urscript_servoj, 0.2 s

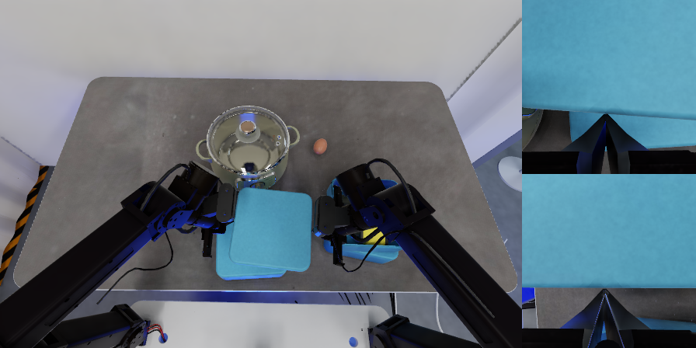R joints 27 80 71 -66 -20 -55, 228 -127 167, 3 42 -91, 99 -10 -1, 0. L joints -33 81 69 -54 16 56, 246 82 163, 15 -45 -88, -98 1 -17, 0. Camera 50 11 795, 46 0 -89, 3 -100 2
servoj([0.4710, 1.3966, 1.2369, -1.1597, -0.3572, -0.9628]) # right
rq_move(255) # right
servoj([-0.5741, 1.4162, 1.2064, -0.9359, 0.2868, 0.9723]) # left
rq_move(255) # left

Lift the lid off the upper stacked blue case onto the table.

servoj([0.5588, 1.4177, 1.2495, -1.0646, -0.3694, -0.8480]) # right
servoj([-0.5043, 1.3646, 1.1653, -0.9539, 0.4107, 1.0705]) # left
